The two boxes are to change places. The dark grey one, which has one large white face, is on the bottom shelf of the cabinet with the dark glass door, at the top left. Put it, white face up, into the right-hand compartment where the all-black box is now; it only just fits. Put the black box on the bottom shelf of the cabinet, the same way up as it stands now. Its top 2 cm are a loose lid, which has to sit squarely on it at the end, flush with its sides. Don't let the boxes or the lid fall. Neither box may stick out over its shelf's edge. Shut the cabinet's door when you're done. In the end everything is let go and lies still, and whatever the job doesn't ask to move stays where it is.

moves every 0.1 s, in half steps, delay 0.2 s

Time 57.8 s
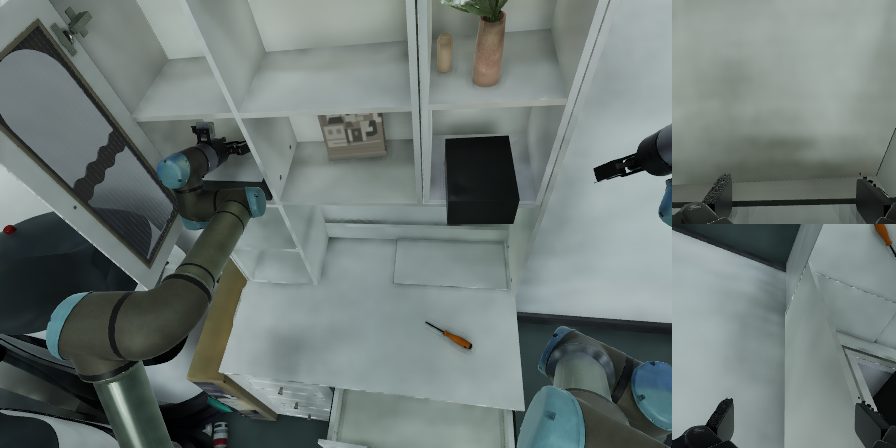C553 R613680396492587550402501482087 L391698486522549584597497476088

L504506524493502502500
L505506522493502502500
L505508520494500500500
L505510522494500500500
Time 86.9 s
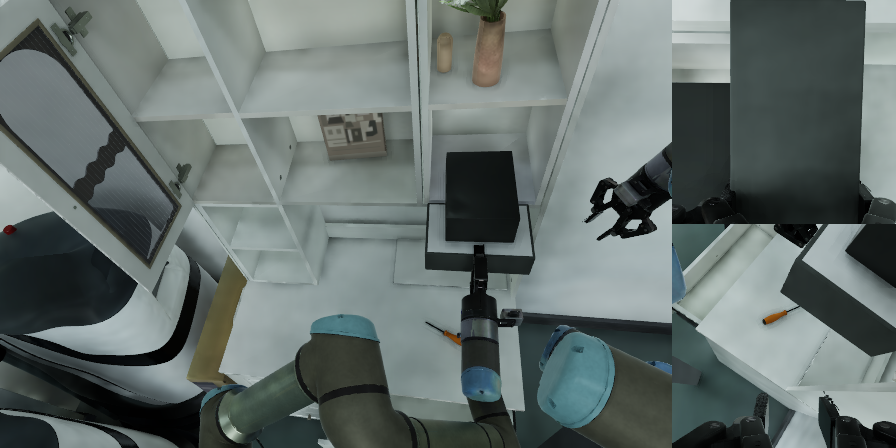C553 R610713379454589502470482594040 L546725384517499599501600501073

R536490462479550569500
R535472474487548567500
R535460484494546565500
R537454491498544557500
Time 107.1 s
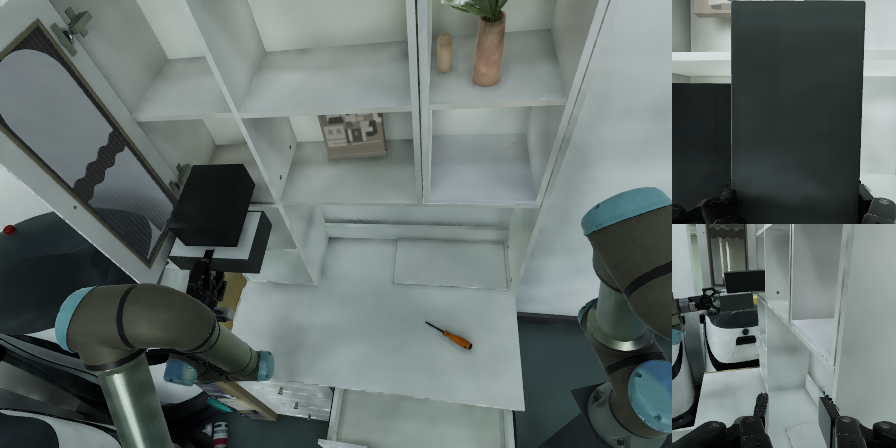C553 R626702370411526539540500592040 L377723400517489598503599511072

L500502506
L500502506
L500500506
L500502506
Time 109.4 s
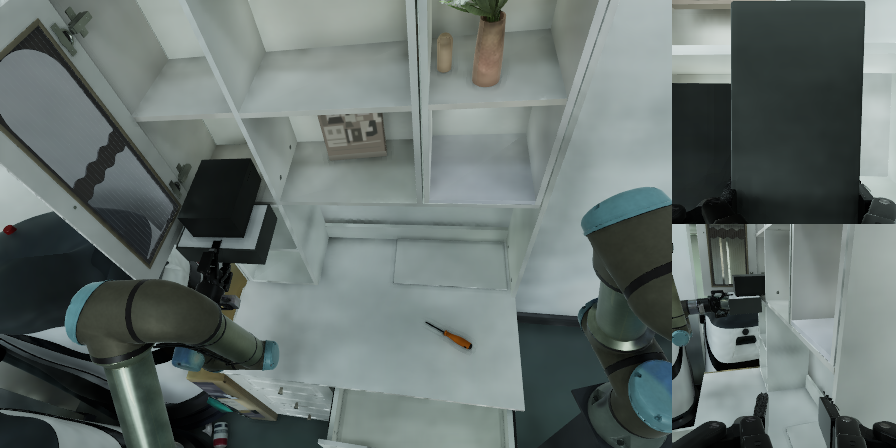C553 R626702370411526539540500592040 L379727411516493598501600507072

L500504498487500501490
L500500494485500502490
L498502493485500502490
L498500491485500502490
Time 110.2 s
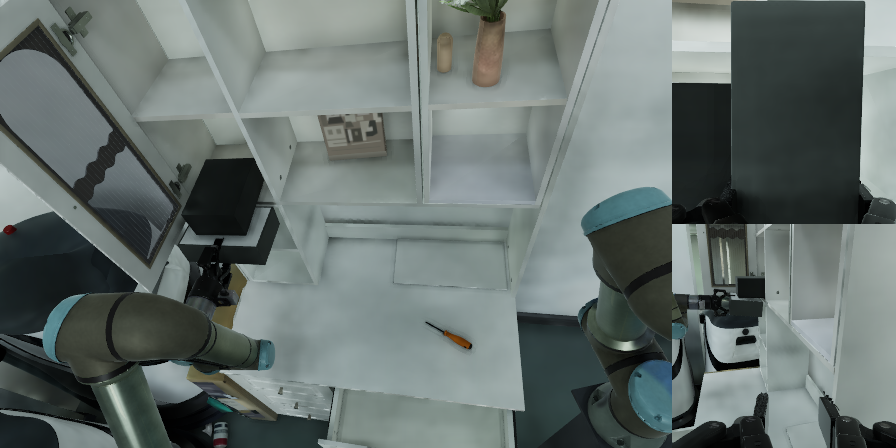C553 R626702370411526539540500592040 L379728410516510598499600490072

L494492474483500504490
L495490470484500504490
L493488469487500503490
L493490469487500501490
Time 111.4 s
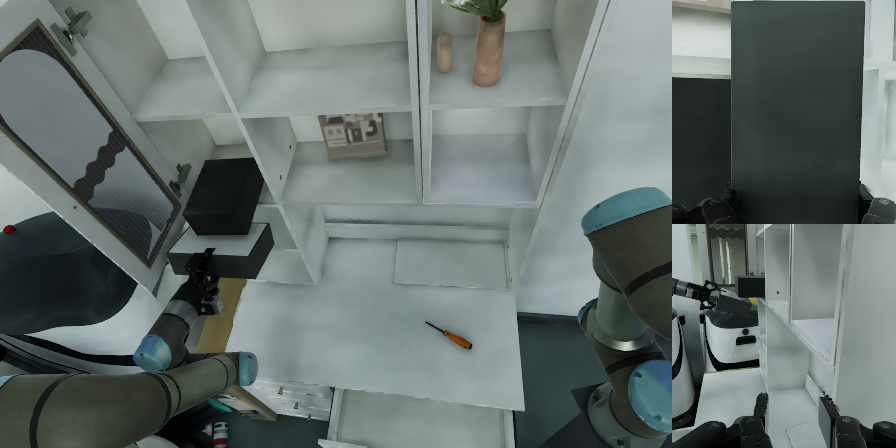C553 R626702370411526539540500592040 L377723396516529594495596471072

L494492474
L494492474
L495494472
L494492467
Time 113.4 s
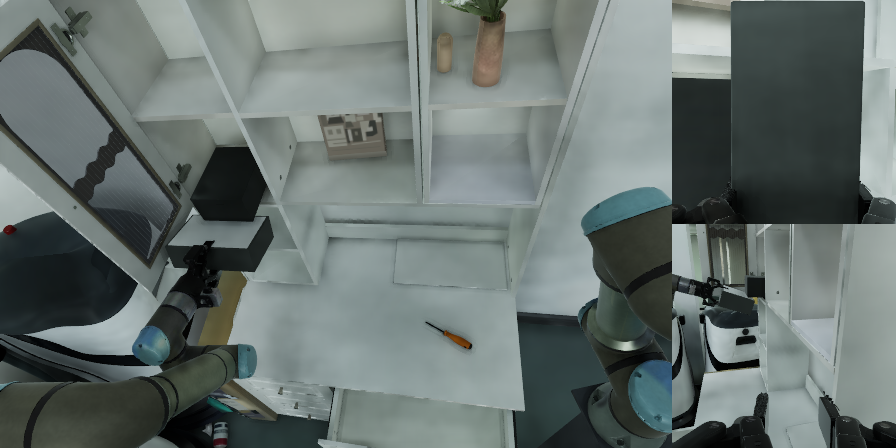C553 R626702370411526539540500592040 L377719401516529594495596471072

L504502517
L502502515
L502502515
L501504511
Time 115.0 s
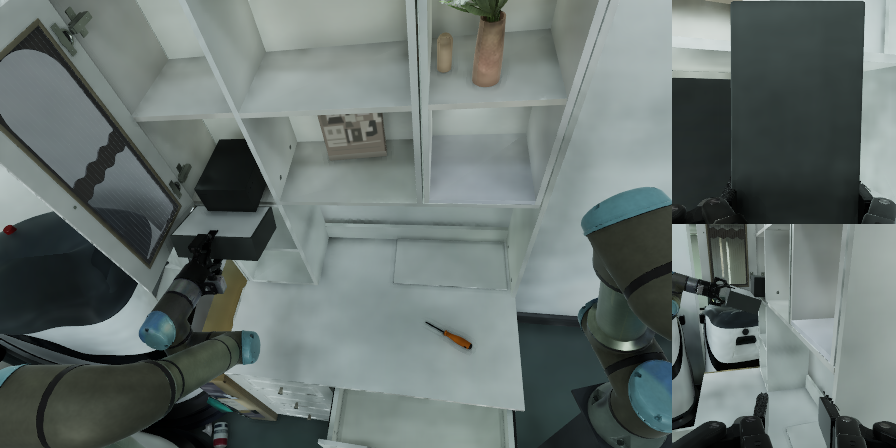C553 R626702370411526539540500592040 L378719409516529594495596471072

L502502507
L502500507
L500500506
L501502504
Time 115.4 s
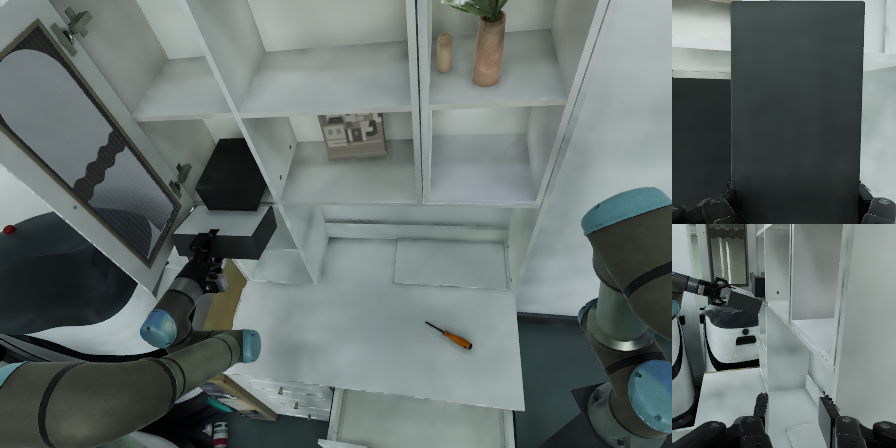C553 R626702370411526539540500592040 L379719410516529594495596471072

L501502504
hold
hold
hold
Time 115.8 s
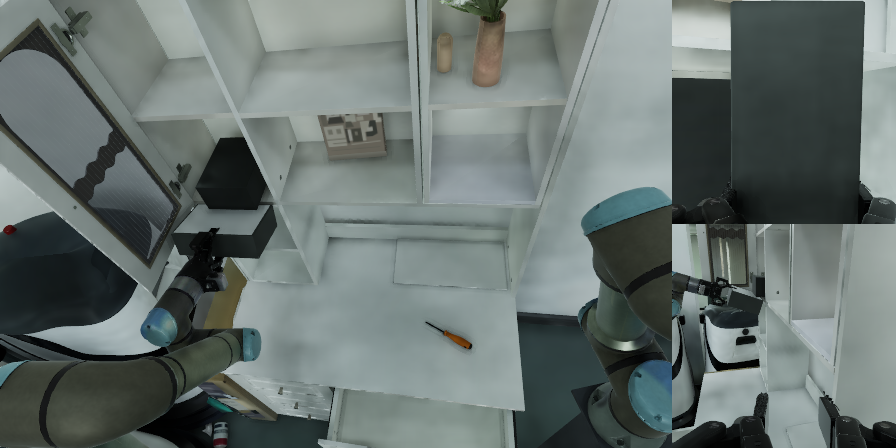C553 R626702370411526539540500592040 L379719410516529594495596471072

hold
L499504498
L498508493
L497510489
L497512487
L496508483
L494504476
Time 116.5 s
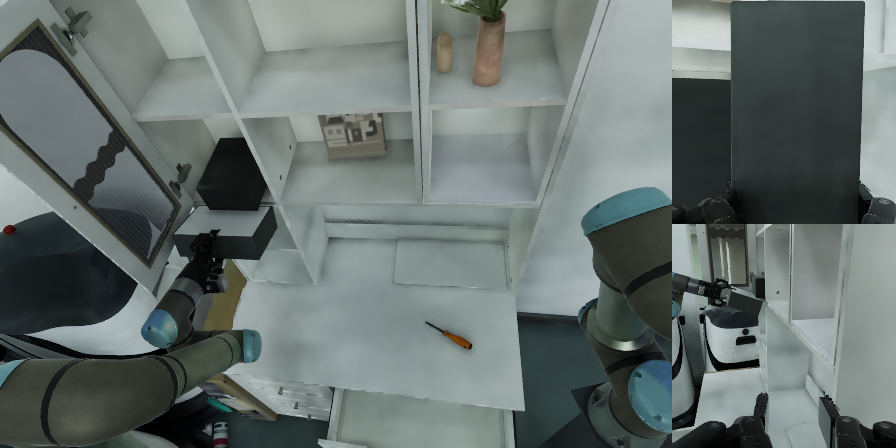C553 R626702370411526539540500592040 L379720409516530594495596471072

L493498469
L493496469
L494494467
L494494467
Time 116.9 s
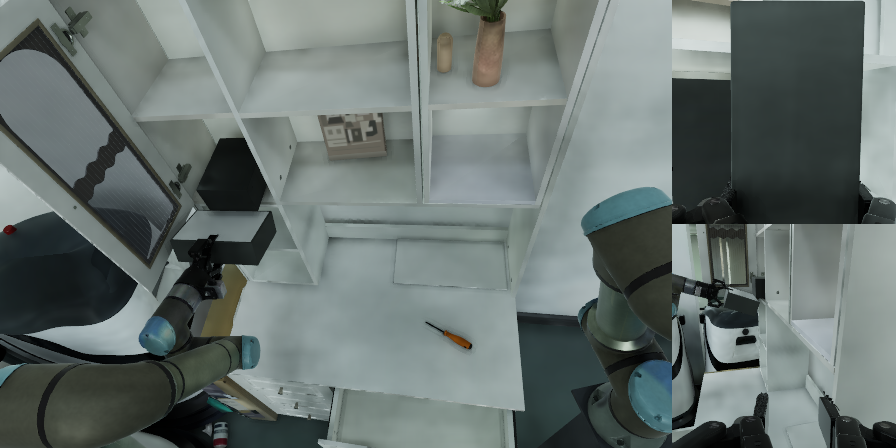C553 R626702370411526539540500592040 L378720405516530594495596471072

L496494476
L497472487498500501490
L498448493
L497424495496500501490
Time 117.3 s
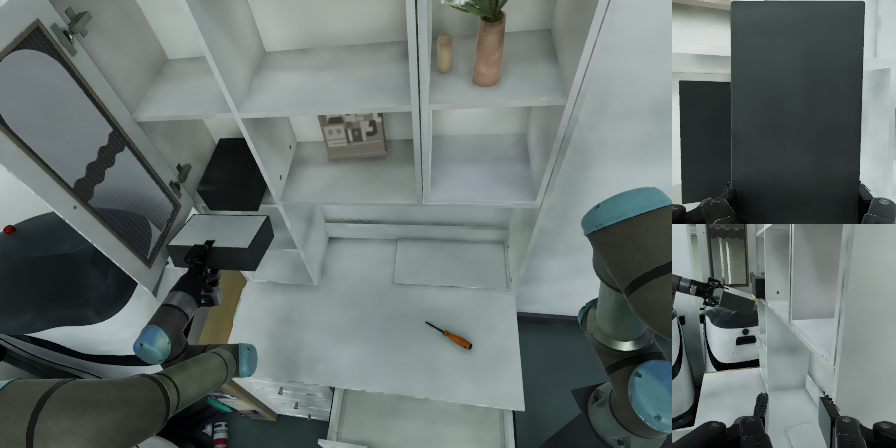C553 R626702370411526539540500592040 L377719401516530594495595470072

L499424498
L500438506496500501490
L502454515
L502480523
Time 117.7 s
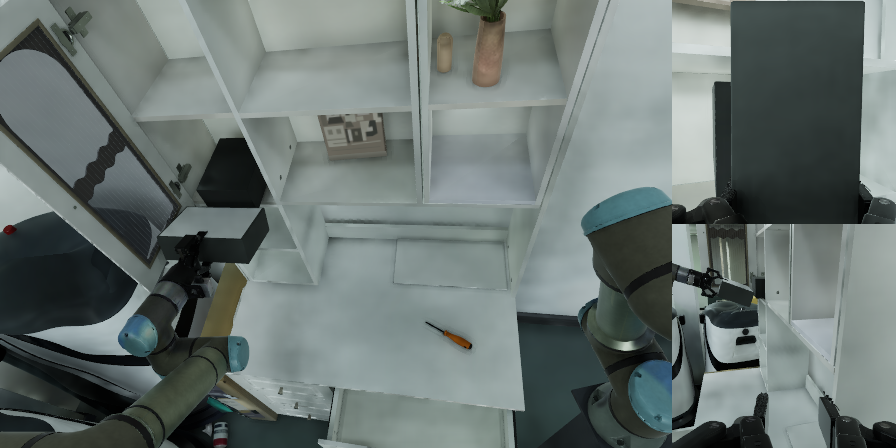C553 R626702370411526539540500592040 L377705400516532593495595468072

L504490526
L504502526
L504500526498500500490
L504500526
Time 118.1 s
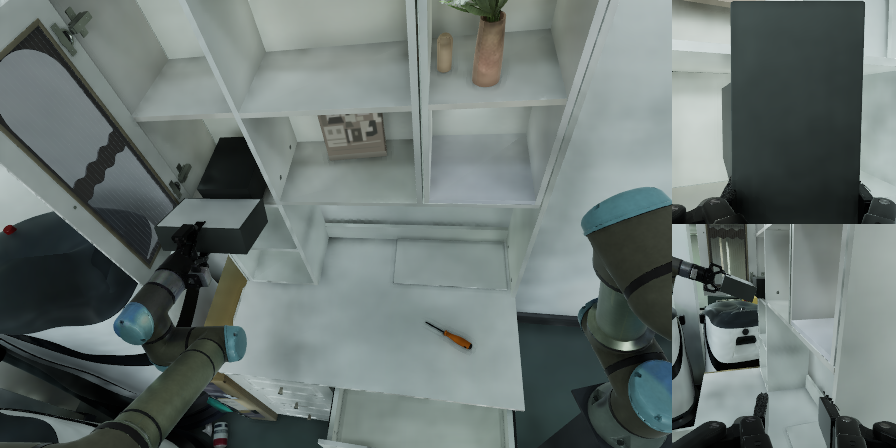C553 R626702370411526539540500592040 L378703405516533593494594468072

L504500526
L506500526
L504500526
L504500526498500501490
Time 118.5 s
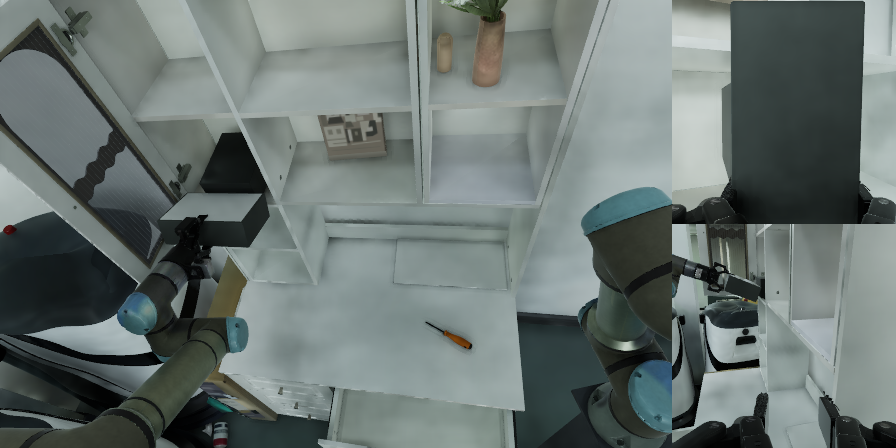C553 R626702370411526539540500592040 L378702409516534593495594467072

L504502526
L504502526
L506502526
L500498506
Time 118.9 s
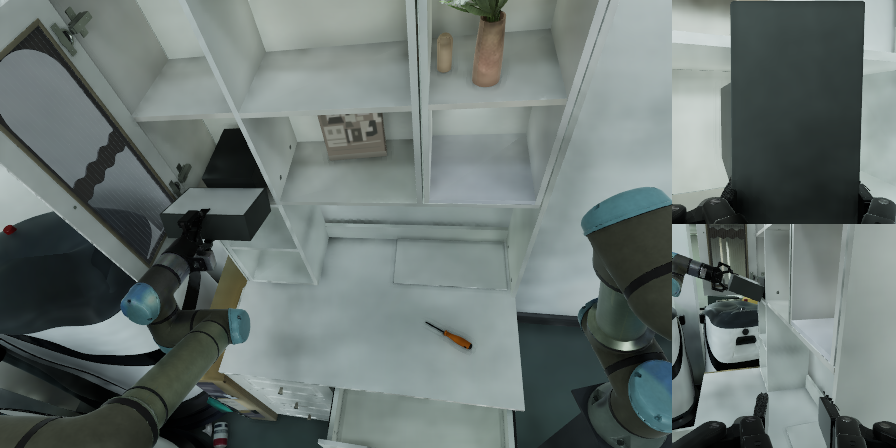C553 R626702370411526539540500592040 L379702414516535593494594466072

L499496489
L496494476502500500490
L495496478
L495496480
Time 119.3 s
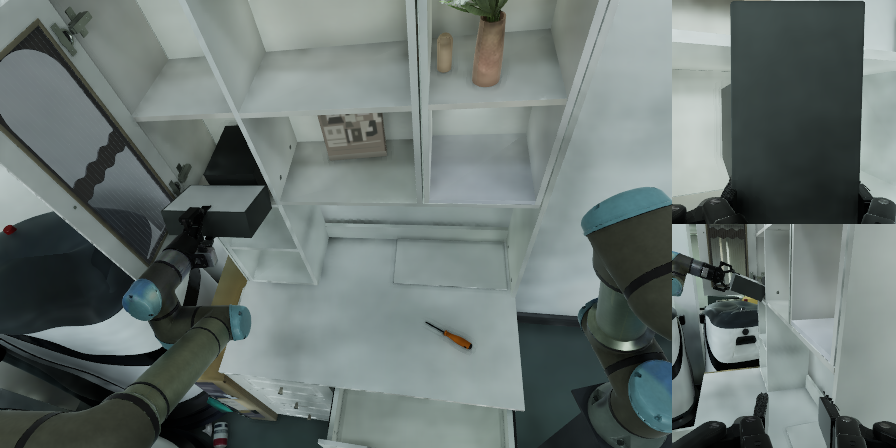C553 R626702370411526539540500592040 L379701414516534593494594466072

L496498484
L495480472511500497490
L492462457520500495490
L492468465517500496490
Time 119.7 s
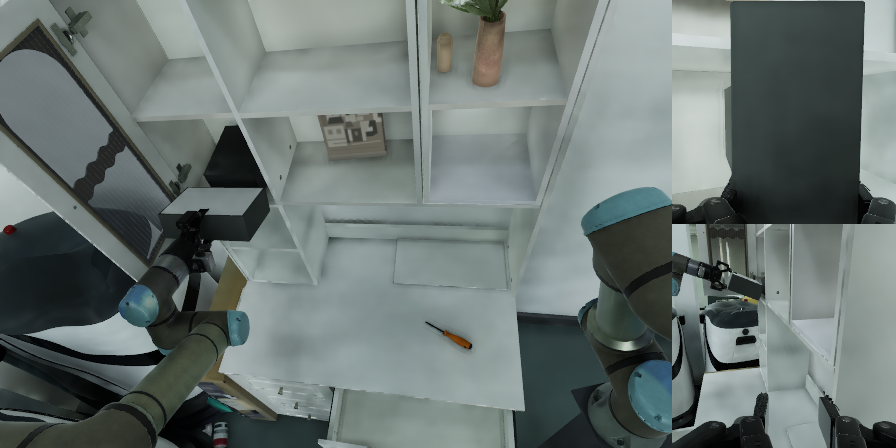C553 R626702370411526539540500592040 L379700411516532593494595468072

L498488485
hold
hold
hold
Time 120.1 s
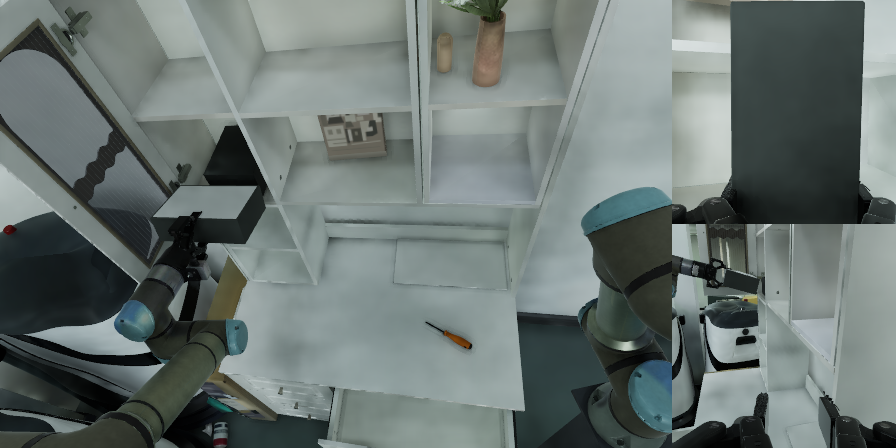C553 R626702370411526539540500592040 L378696407516525596496597476072

hold
L506500500
L527498499501502502490
L556494498505504503490
L588488495509506504490
L610484490511508505490
L629480481513510505490
L638478469516510504490
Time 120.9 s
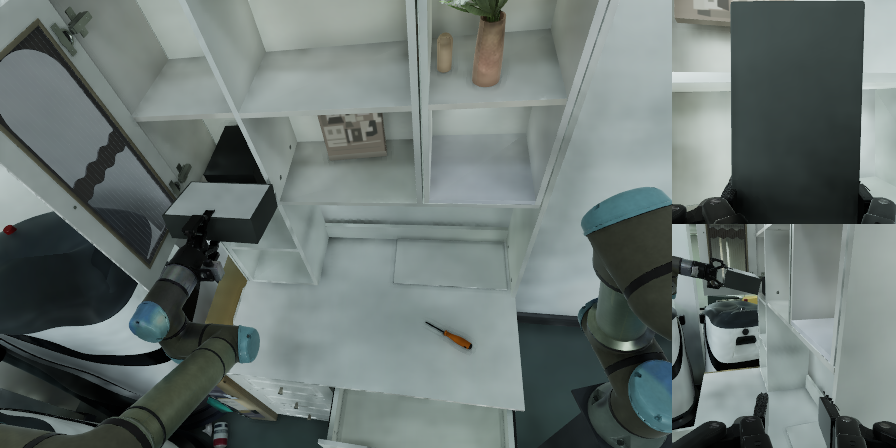C553 R626702370411526539540500592040 L392694406519521596493598480072

L643476455518512500490
L640476444517512498490
L632476434516512496490
L619478427514510493490
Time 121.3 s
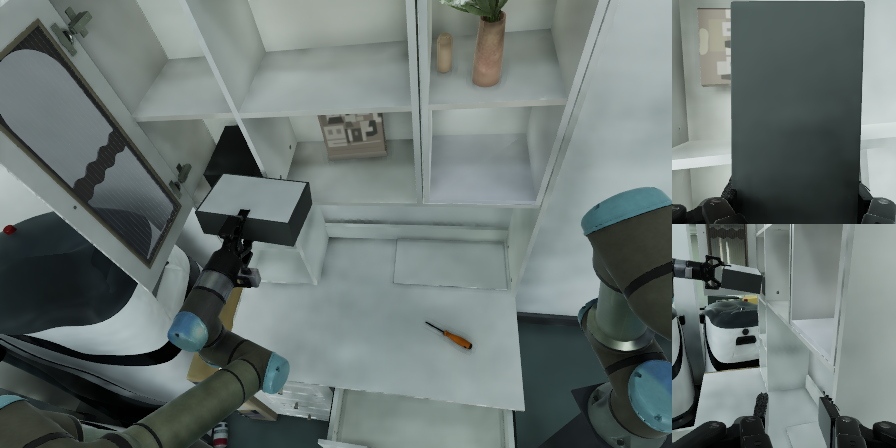C553 R626702370411526539540500592040 L418690398526511596490599492072

L606482421513510491490
L589486423511510490490
L574490428509510490490
L557494436506508491490
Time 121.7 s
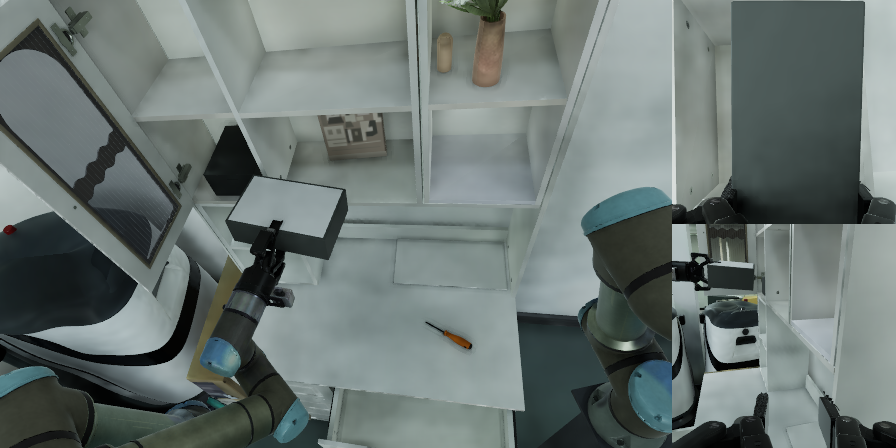C553 R626702370411526539540500592040 L439686384532501595495600500072

L545498445504508493490
L531498460501506494490
L516500475
L507500489
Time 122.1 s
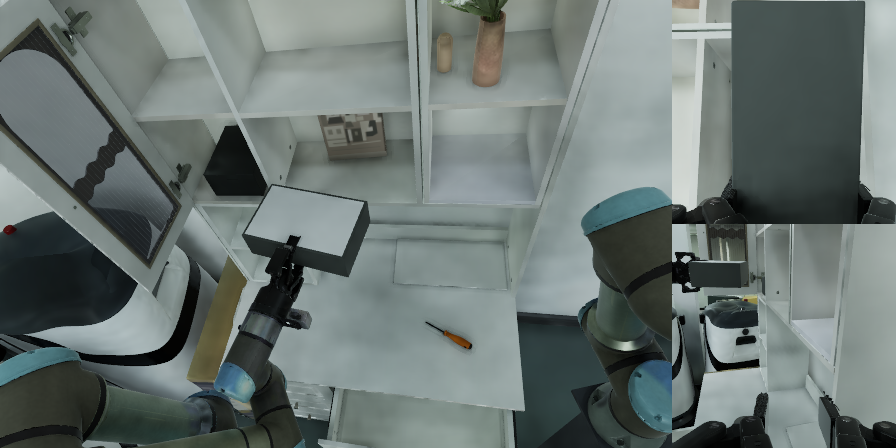C553 R626702370411526539540500592040 L448685374537497593500600504072

hold
hold
hold
hold
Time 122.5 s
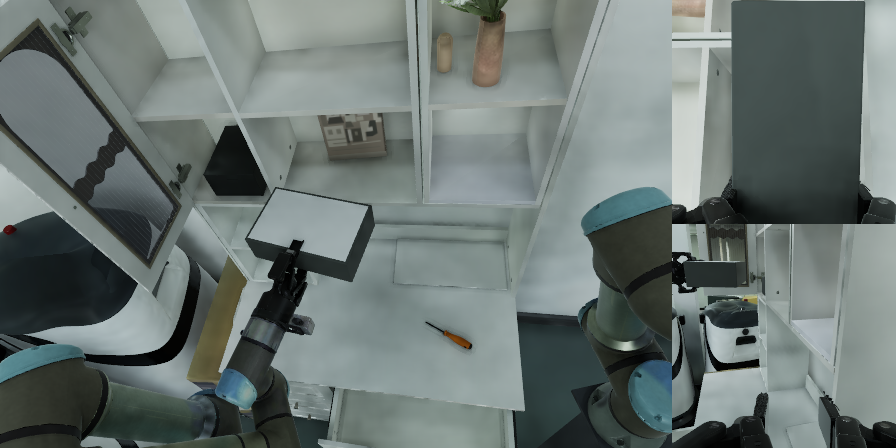C553 R626702370411526539540500592040 L449685373537496593501600503072

L507498504
L528492511500498498490
L559482521502496499490
L590474529502494499490
L617474533502492500490
L644478534500492500490
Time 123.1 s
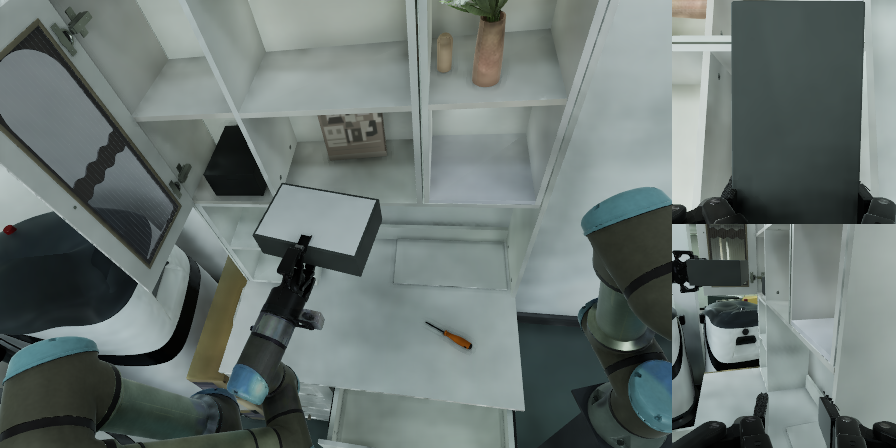C553 R626702370411526539540500592040 L458683376535495593502600505072

L663488533502490500490
L677500528502490500490
L682516521500488500490
L685530511500488500490
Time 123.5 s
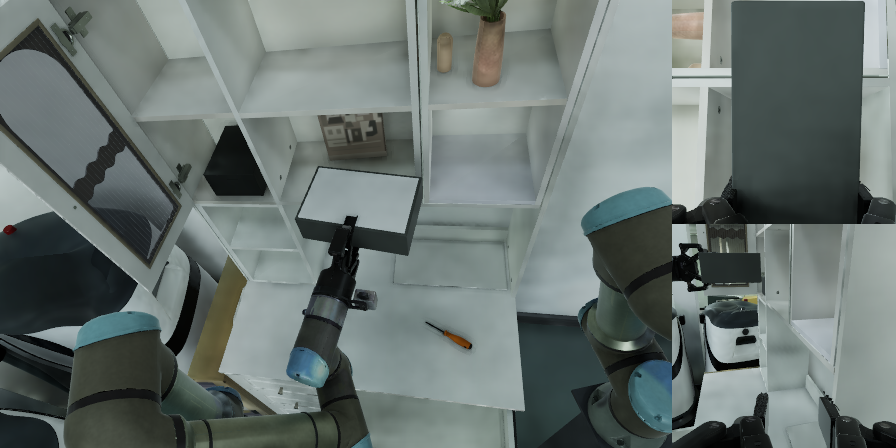C553 R626702370411526539540500592040 L486680382529494595501600506072

L681546502500488500490
L673560492500490500490
L657570484498490500490
L637574479498490501490
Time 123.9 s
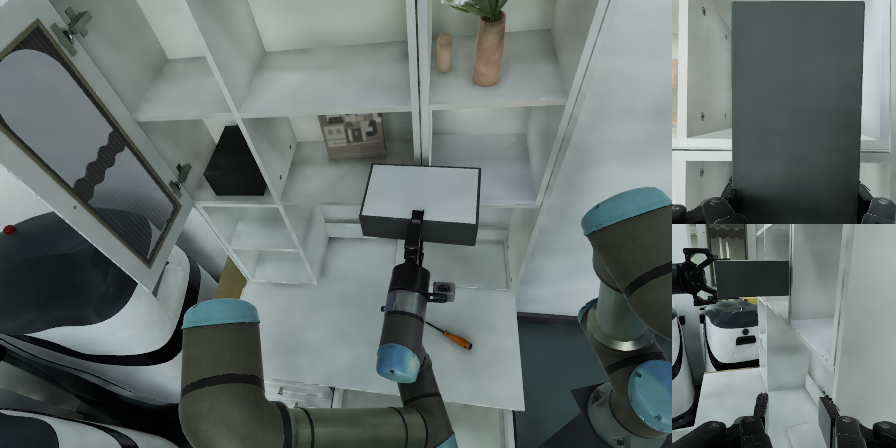C553 R626702370411526539540500592040 L520687383522494597501600506072

L615572475498492501490
L593564476498494501490
L567552480
L540534487500496500490
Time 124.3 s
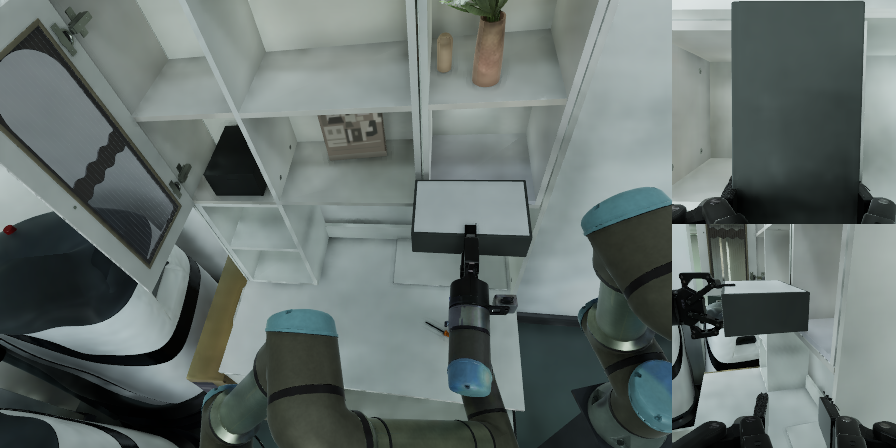C553 R626702370411526539540500592040 L542700379517496598501600504072

L518516494
L504504499
hold
hold
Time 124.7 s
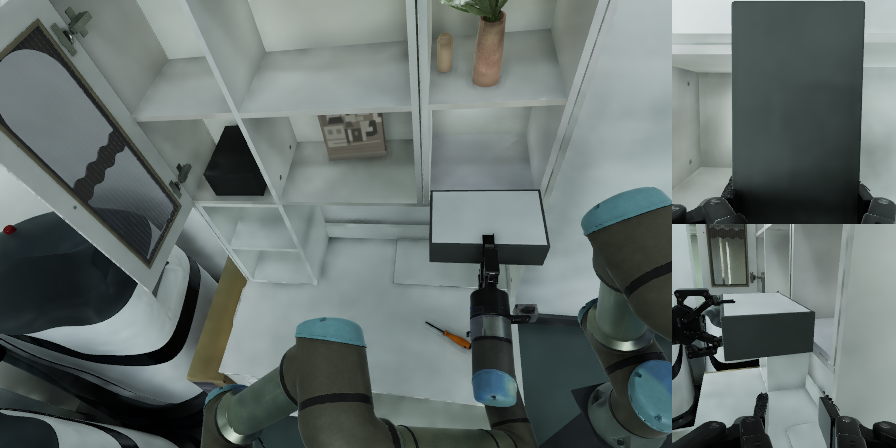C553 R626702370411526539540500592040 L547705377515496599501600504072

hold
L503500513
L504500524
L506500533500502500490
L507502531
L506502533
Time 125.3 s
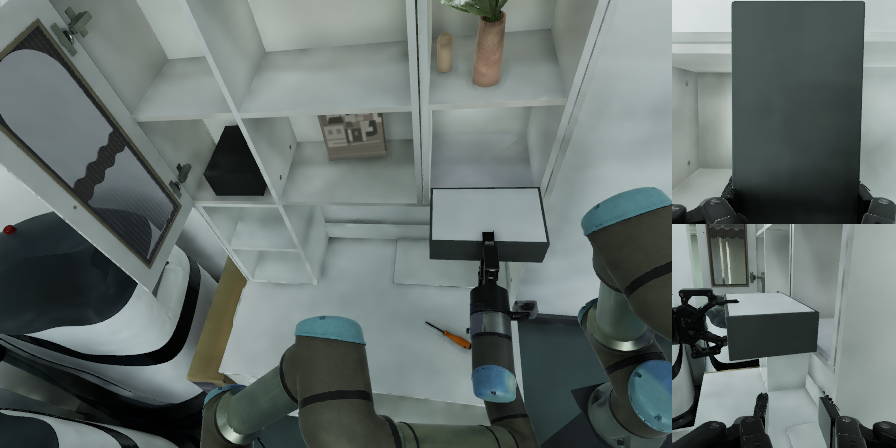C553 R626702370411526539540500592040 L548705380516496599501600504072

L506502534
L506500534500502500490
L504500532
L504500532
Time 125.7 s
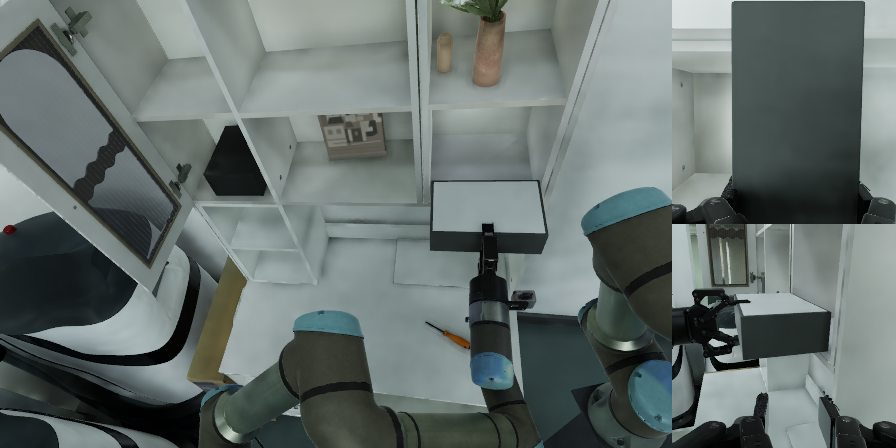C553 R626702370411526539540500592040 L549705386517496599501600504072

L506502533
L506502533
L506502533
L504500532
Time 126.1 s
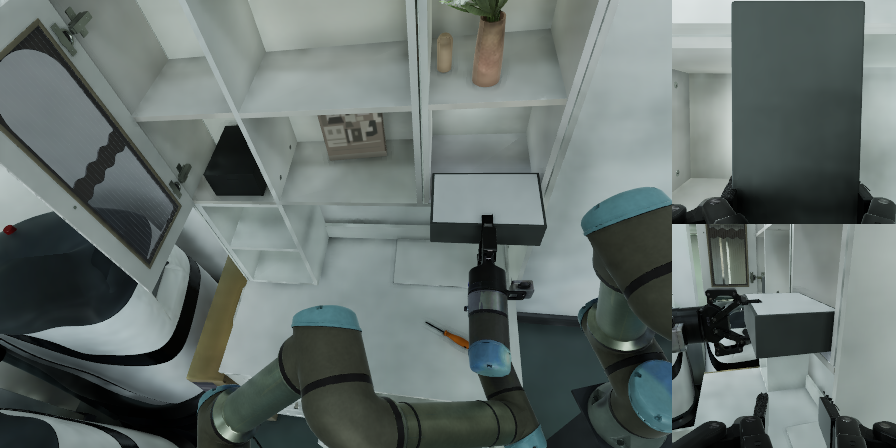C553 R626702370411526539540500592040 L550705392517496598501600504072

L506500533
L504500532
L504500532
L504500532
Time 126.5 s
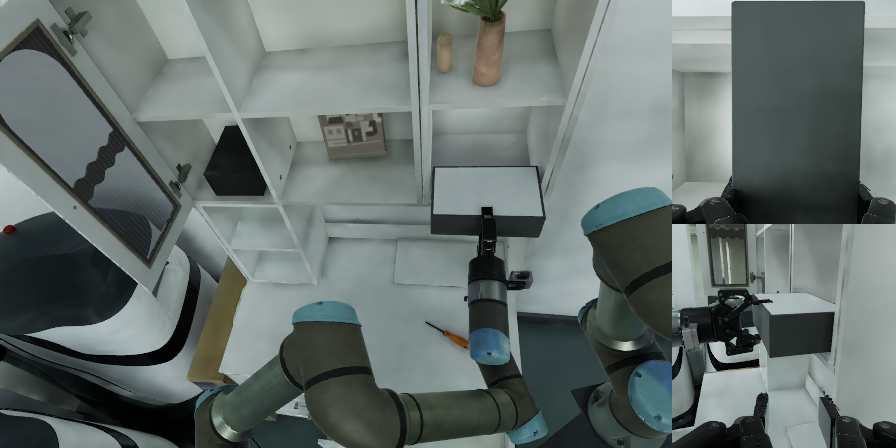C553 R626702370411526539540500592040 L551705398517496598501600504072

L506500533
L504502532
L505502528
L503502521
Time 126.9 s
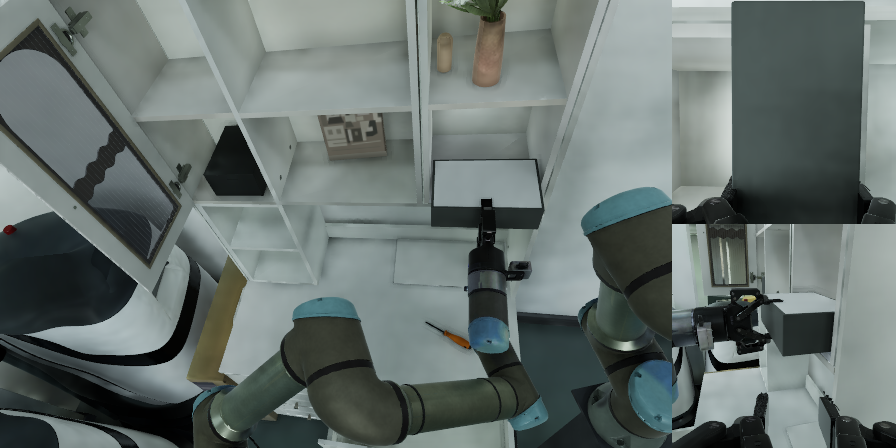C553 R626702370411526539540500592040 L552705403517496598501600504072

L503500519
L501500519
L503500521
L503500519
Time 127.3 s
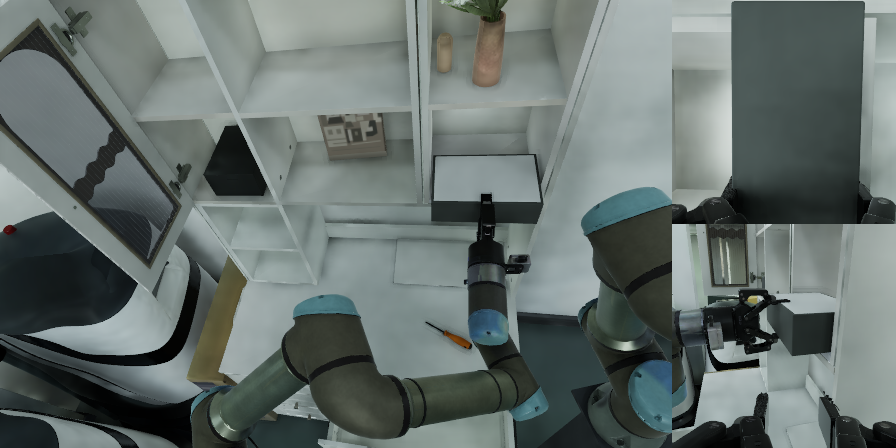C553 R626702370411526539540500592040 L552705407517496598501600504072

L504500517
L502500515
L501502513
L501502513
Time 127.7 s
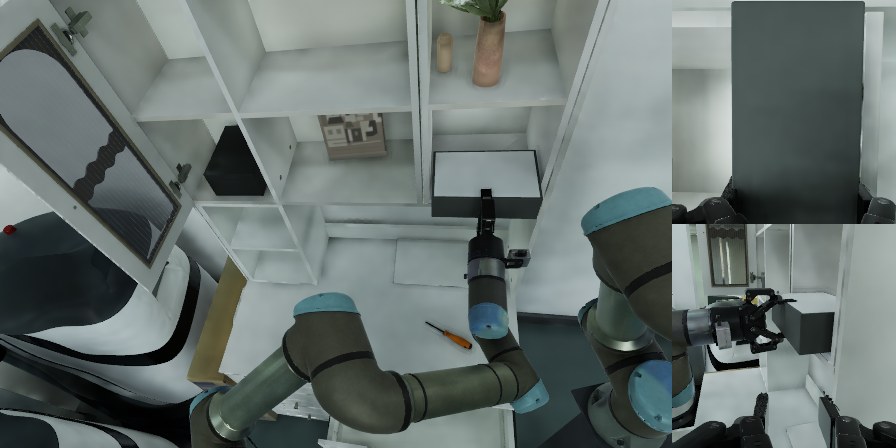C553 R626702370411526539540500592040 L553705410517496598501600504072

L501500511
L501500511
L502502509
L502502509
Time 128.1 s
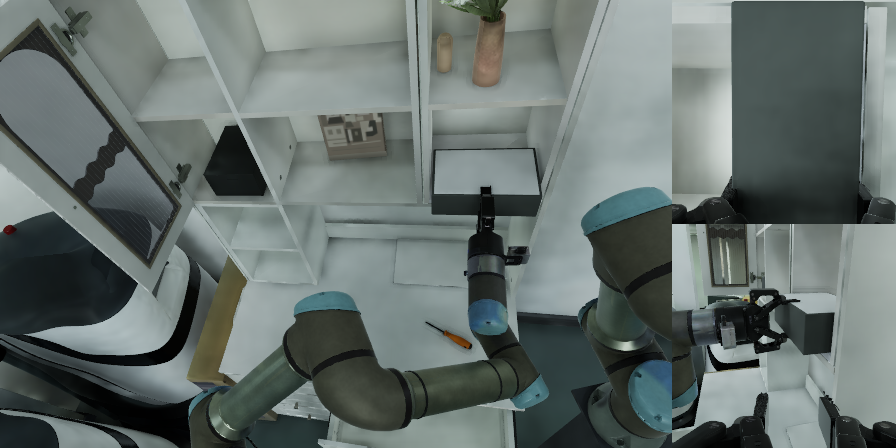C553 R626702370411526539540500592040 L553705412517496598501600504072

L500502508
L500502508
L500502506
L500502506
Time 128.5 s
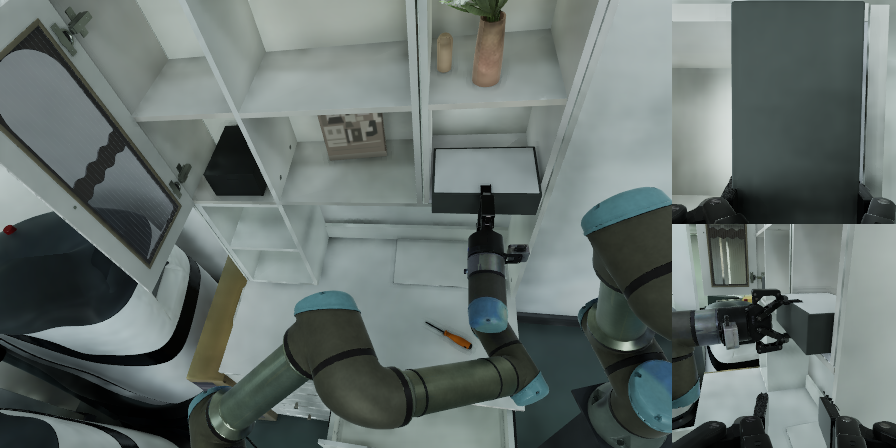C553 R626702370411526539540500592040 L553706413517496598501600504072

L500500506
L500500506
L500500506
L500502506
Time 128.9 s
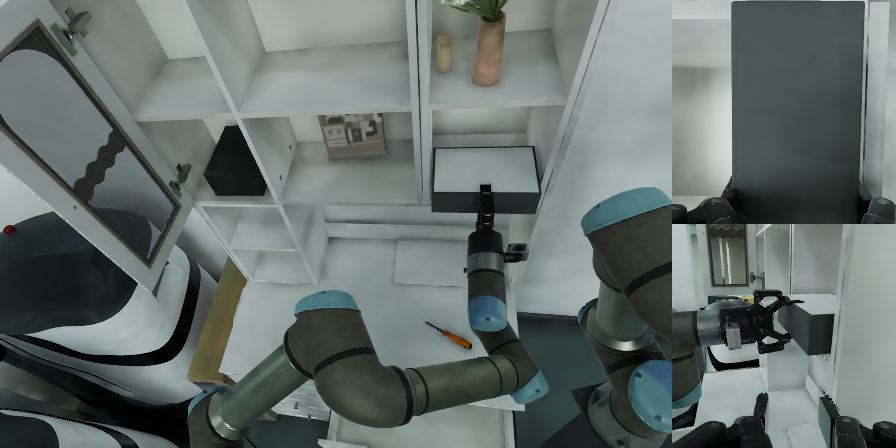C553 R626702370411526539540500592040 L554706414517496598501600504072

L500502506
L500502506
L500502506
L502502507
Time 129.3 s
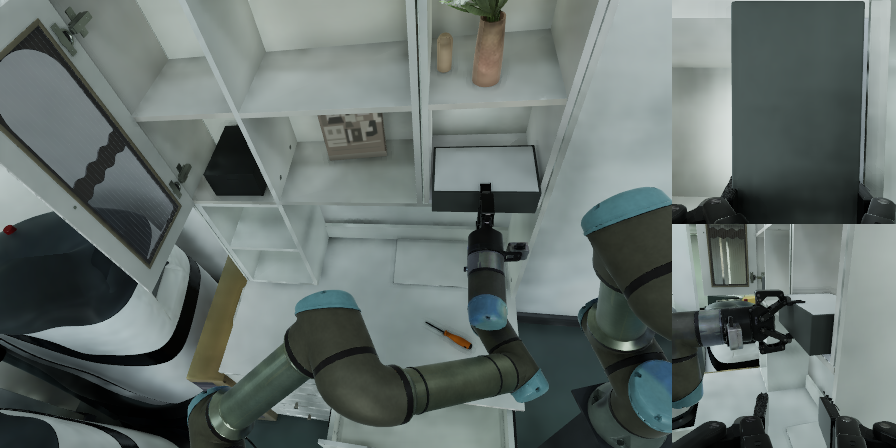C553 R626702370411526539540500592040 L554706414517496598501600504072

L500502506
L499502504
hold
hold
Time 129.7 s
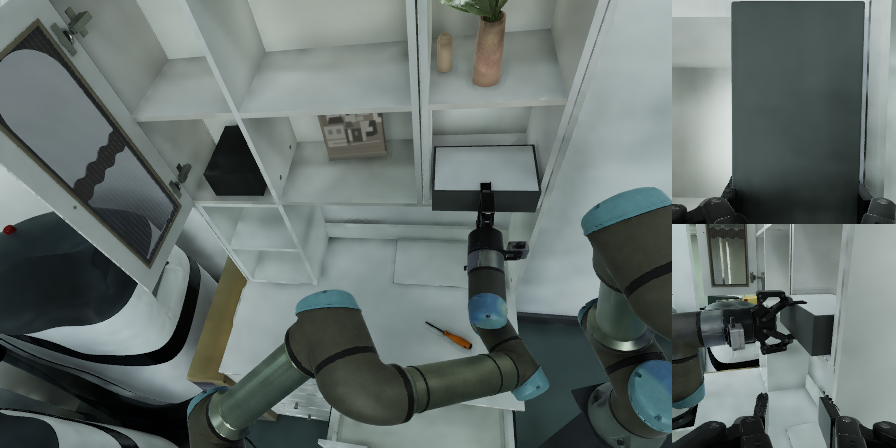C553 R626702370411526539540500592040 L554706415517496598501600504072

L500500502500500500516
L500500502500500500516
L500500500500500500516
L500500500500500500512
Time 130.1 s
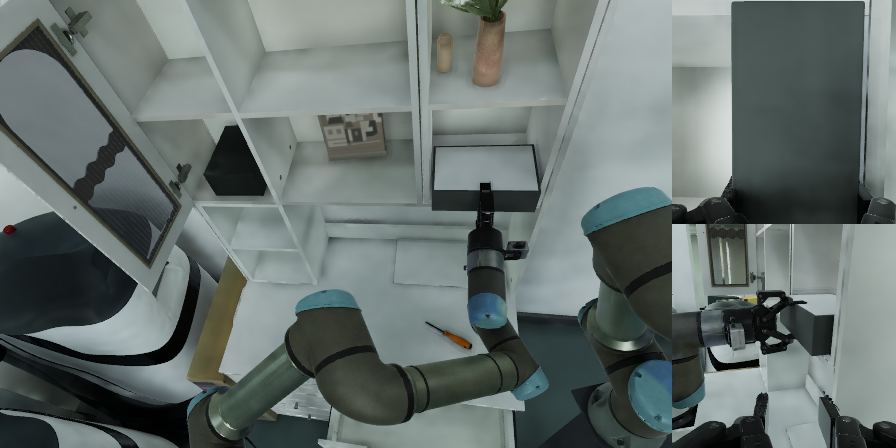C553 R626702370411526539540500592040 L554706415517496598501600504075

hold
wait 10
L499504489
L496506476498500501500
L496506474
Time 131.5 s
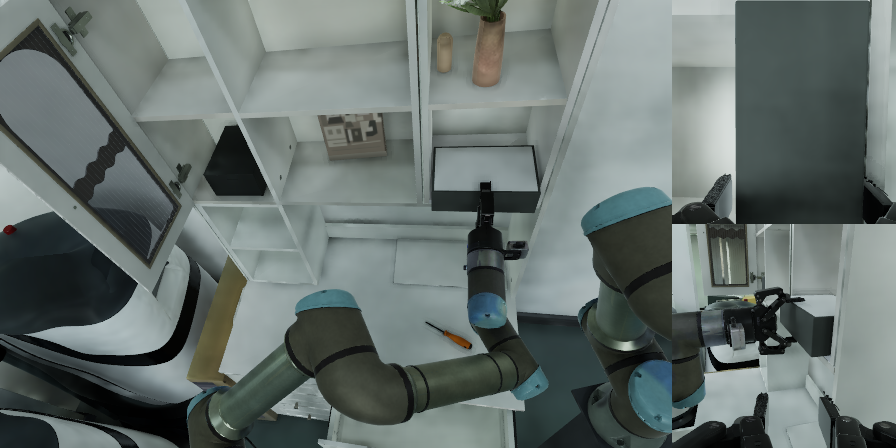C553 R626702370411526539540500592040 L554706415517496598501600504087

L496492476496498501500
L496488476496498501500
L495482470494498500500
L497488481
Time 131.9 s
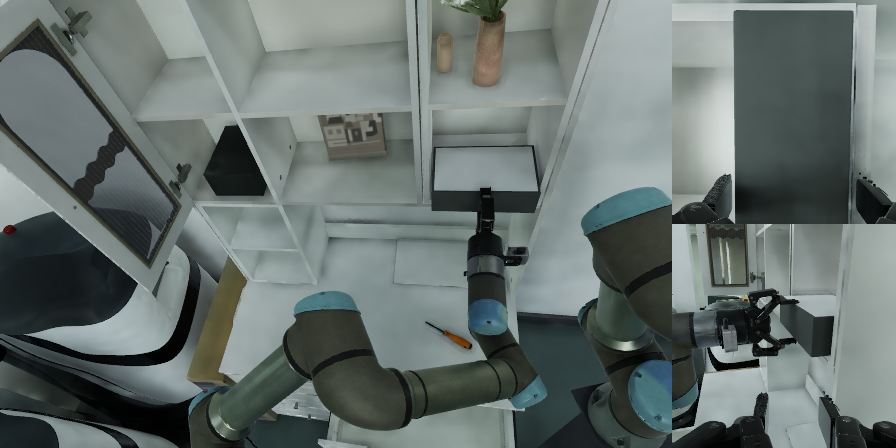C553 R626702370411526539540500592040 L553707411516498599500600502087

L498464491
L499440498
L500432506
L502448515
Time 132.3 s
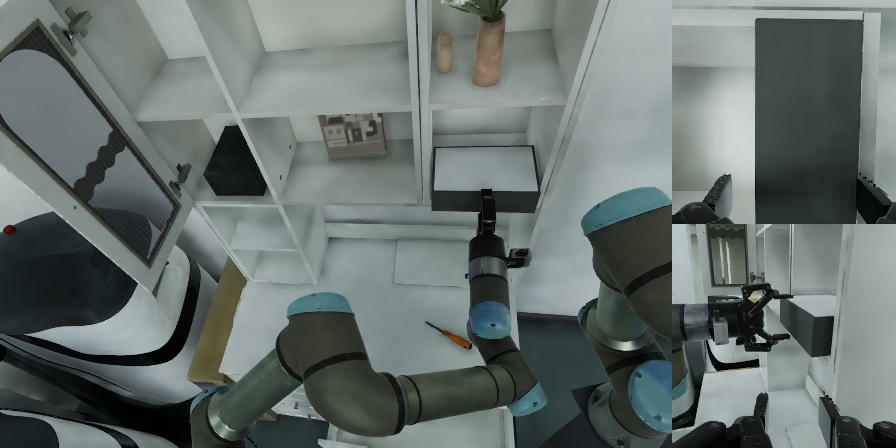C553 R626702370411526539540500592040 L552701408516500599500600500087

L504474524
L502488525
L502498517
L502500517
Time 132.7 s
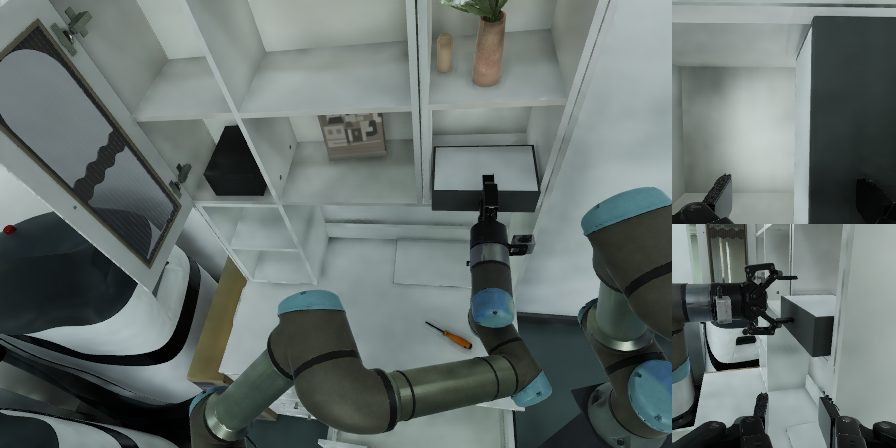C553 R626702370411526539540500592040 L553694411516500599500600500087

L502500517
L503500519
L502500515
L502500515
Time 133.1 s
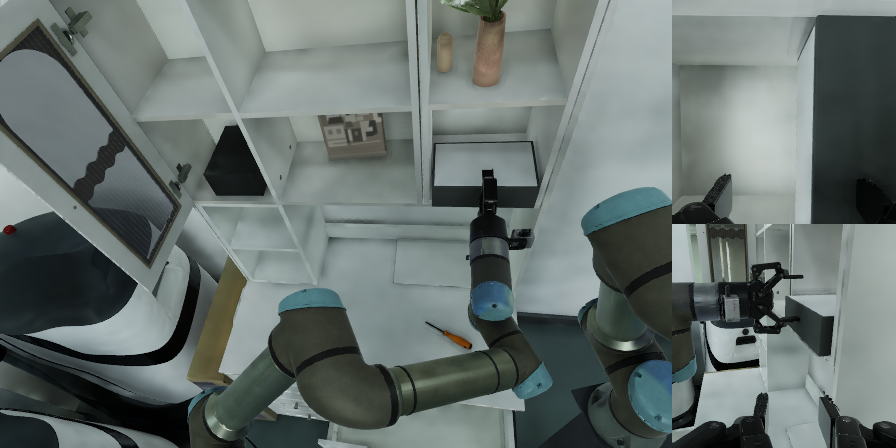C553 R626702370411526539540500592040 L553695414516500599500600500087

L502500515
L502502515
L501500513
L501500513
